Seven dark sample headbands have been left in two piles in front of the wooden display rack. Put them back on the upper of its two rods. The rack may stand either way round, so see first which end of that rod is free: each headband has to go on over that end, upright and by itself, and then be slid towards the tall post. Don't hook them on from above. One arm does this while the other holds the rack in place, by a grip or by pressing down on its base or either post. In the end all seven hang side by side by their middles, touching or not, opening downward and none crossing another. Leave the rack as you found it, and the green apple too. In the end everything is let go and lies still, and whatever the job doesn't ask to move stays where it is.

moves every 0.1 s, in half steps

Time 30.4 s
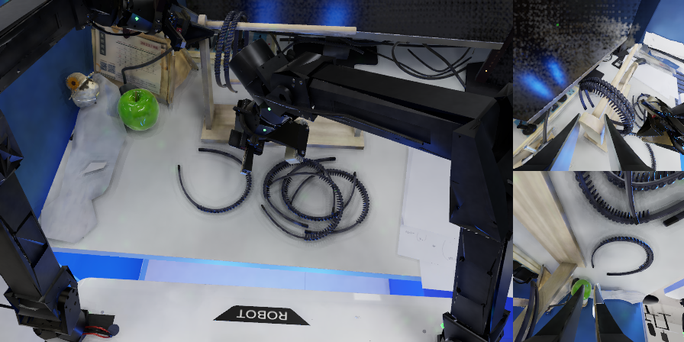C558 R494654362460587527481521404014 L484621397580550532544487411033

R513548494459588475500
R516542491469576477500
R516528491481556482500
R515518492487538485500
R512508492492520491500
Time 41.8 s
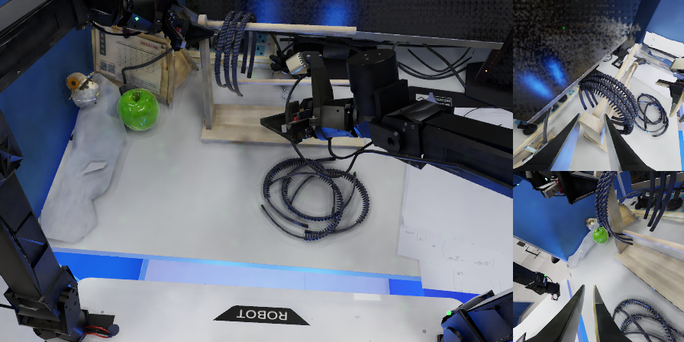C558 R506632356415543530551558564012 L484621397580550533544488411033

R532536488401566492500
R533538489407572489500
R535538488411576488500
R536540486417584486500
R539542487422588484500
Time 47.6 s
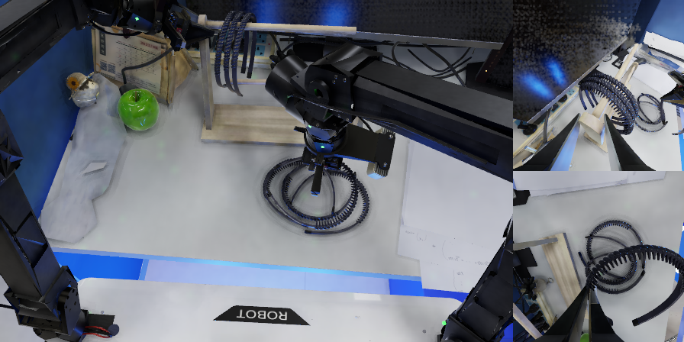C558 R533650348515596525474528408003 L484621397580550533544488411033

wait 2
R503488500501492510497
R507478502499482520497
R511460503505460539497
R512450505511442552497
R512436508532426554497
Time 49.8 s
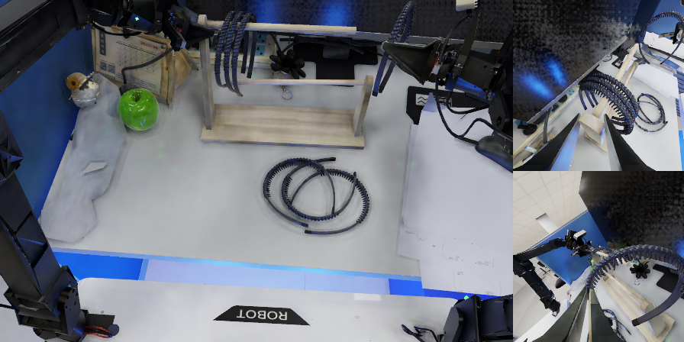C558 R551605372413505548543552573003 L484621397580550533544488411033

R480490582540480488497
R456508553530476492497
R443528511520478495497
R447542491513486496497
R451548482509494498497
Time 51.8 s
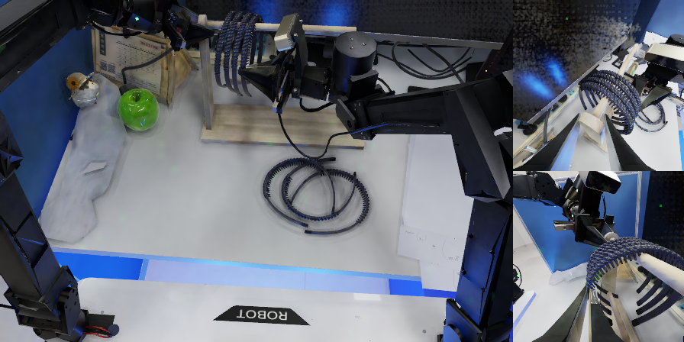C558 R496629380403504525525518595003 L484621397580550533544488411033

R497498497
R497498497
hold
hold
hold
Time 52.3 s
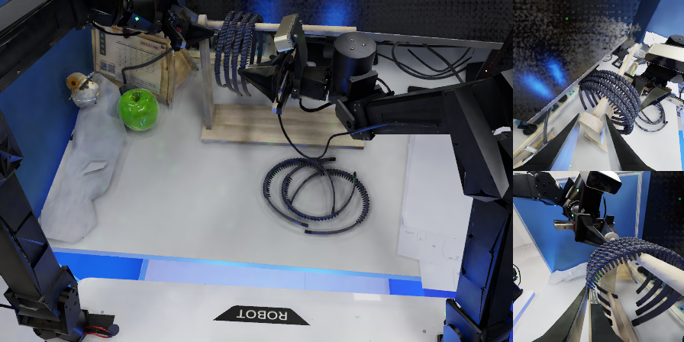C558 R496629380403503525525517595003 L484621397580550533544488411033

hold
hold
hold
hold
hold
R500502500500500500514
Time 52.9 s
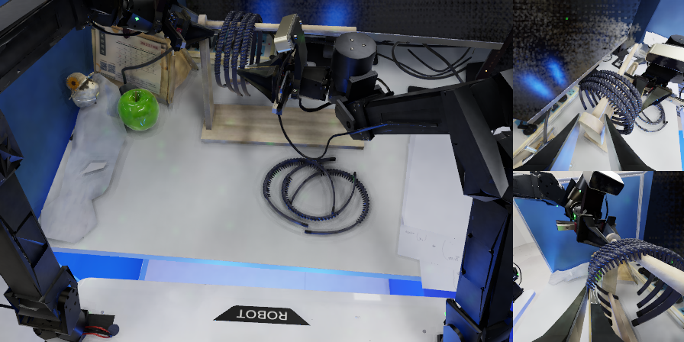C558 R496628380403503524524516596004 L484621397580550533544488411033

R501502501500500500511
R520500495500500500508
R540500488
R545494452
R534484418
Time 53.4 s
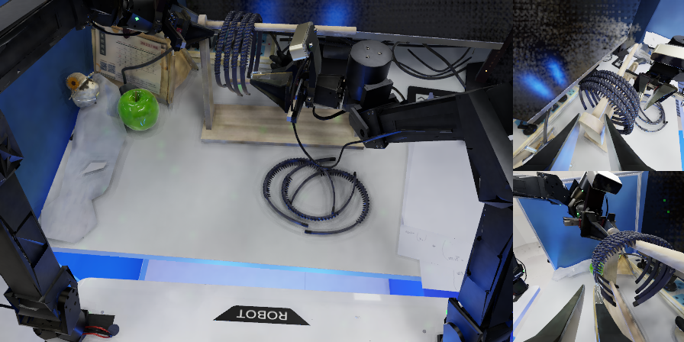C558 R502629374403504524525517595012 L484621397580550533544488411033

R519486395492502497500
R512496393482506492500
R507518424461514484500
R505536455446518476500
R505550479438522470500
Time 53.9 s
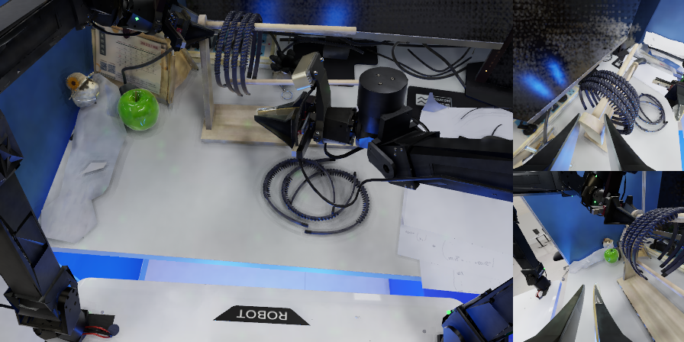C558 R503628356405516527531531590012 L484621397580550533544488411033

R505554485437522468500
R503552489440522463500
R505554488443522460500
R507554483445522453500
R508558482445522450500
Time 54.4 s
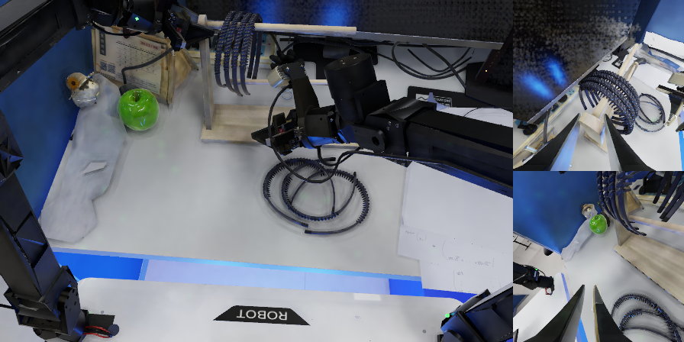C558 R503639353422557525558553562012 L484621397580550533544488411033

R511562479446522443500
R514564477448522439500
R516562475453520432500
R517560474457518428500
R520560471462514424500
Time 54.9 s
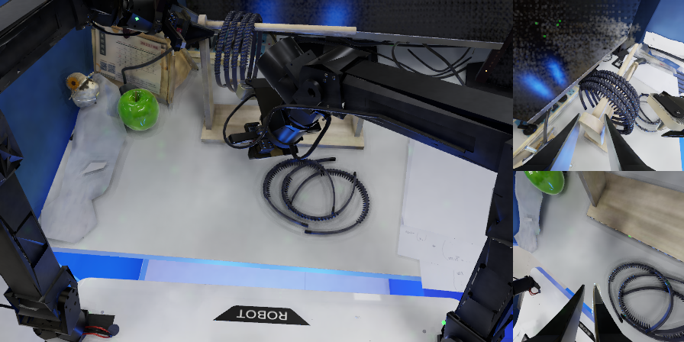C558 R502651350461592508587534537012 L484621397580550533544488411033

R524560470465512422500
R527552470472508423500
R528544472477504427500
R525528477485502444500
R527518482490502458500
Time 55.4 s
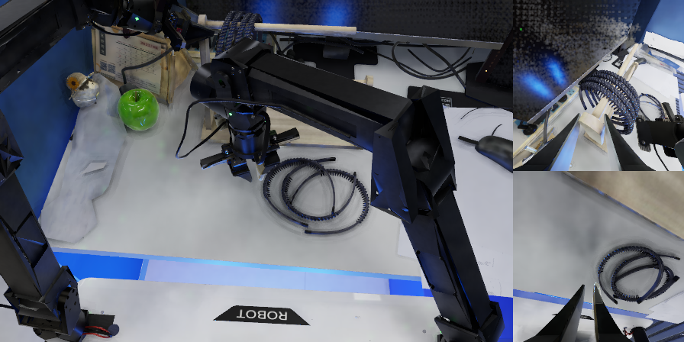C558 R503662345509599492595494532012 L484621397580550533544488411033

R523504490494502476500
R519500494498502486500
R516498494498502491500
R513498494499502493500
R512498495497500494500
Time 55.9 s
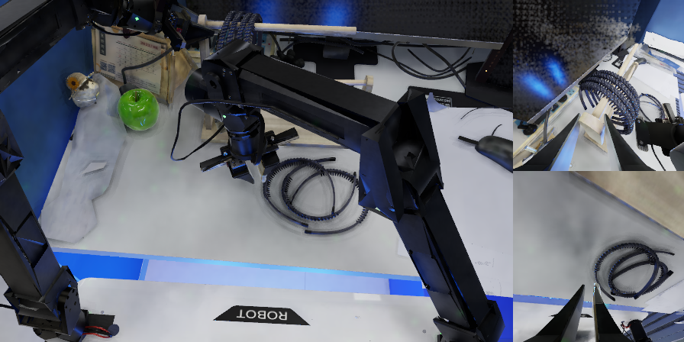C558 R504662345514599491594489532012 L484621397580550533544488411033

R512498495497500494500
R510498496
R506500497
hold
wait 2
R507516496
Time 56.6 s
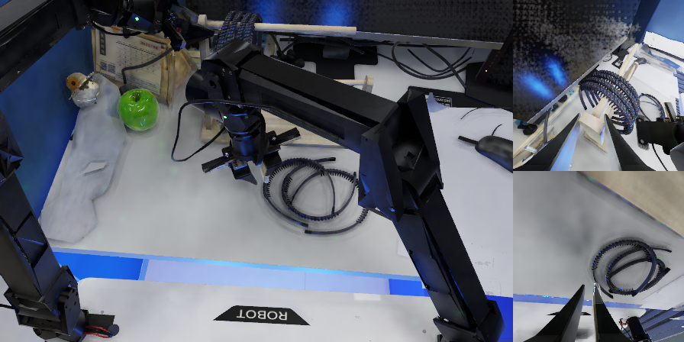C558 R505662344516598490594488532012 L484621397580550533544488411033

R512532492497498500500
R513544491496496501500
R510542493498494504500
R506540495498496504500
R500536497
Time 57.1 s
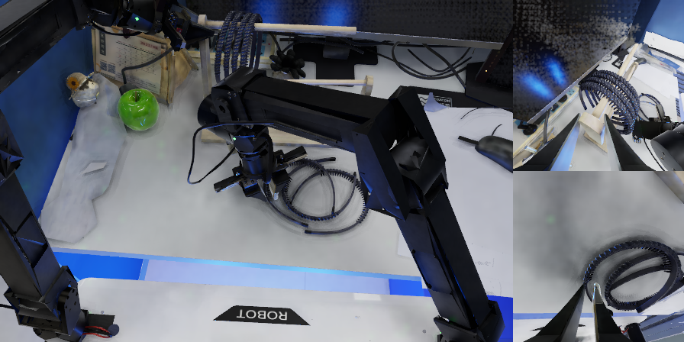C558 R510674341520597487593486534012 L484621397580550533544488411033

R497520500
R497510500
R497508500
R497506500
R497506500500500503487
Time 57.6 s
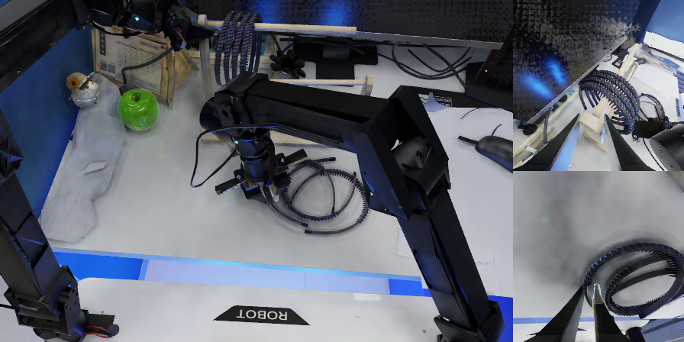C558 R510675341518597487593487534008 L484621397580550533544488411033

R497508500500500503487
R501506501
R499506501
R500488500
R500472500
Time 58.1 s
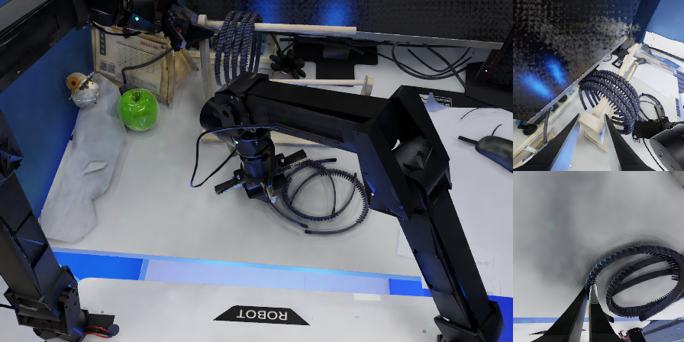C558 R510674341518598487593488534003 L484621397580550533544488411033

R504448496
R508430491
R511422485
R511424482
R509442484
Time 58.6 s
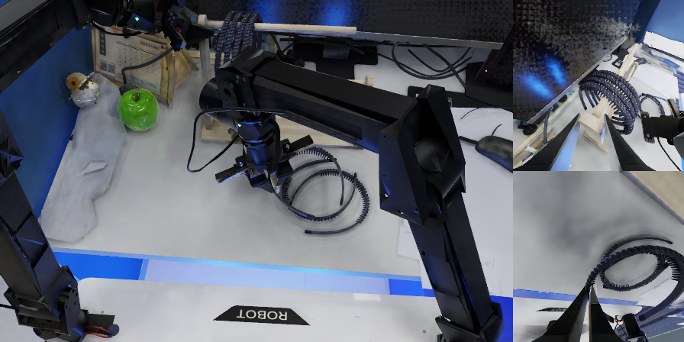C558 R511663340518598487593488534003 L484621397580550533544488411033

R508456488
R505474493
R502482496
R499488496
R497488497
R499488499
